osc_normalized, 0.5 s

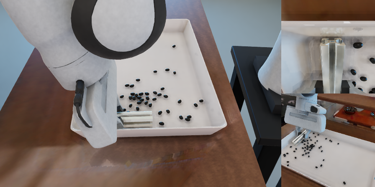R 355 145 21, -39 -5 -92, 13 -99 0, 20. Camera 291 523 398, 5 -76 -65, -100 -7 1

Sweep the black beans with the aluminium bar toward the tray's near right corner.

[0.001, -0.221, 0.030, -0.011, -0.040, -0.333, 1.00]
